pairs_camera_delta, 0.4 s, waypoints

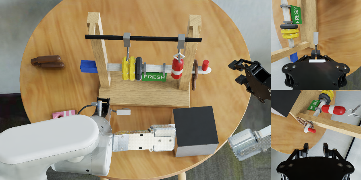R 208 -33 778, -45 -34 83, -48 -69 -55, 32. L -62 50 836, 6 -17 98, -6 98 18, 4. Camera 877, -2 -45 -89

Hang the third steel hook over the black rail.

R: position x=+0 y=+0 z=+0 | L: position x=+28 y=-6 z=-23 rotation rx=+16.9 ry=+7.2 rz=-22.7 grip=-4
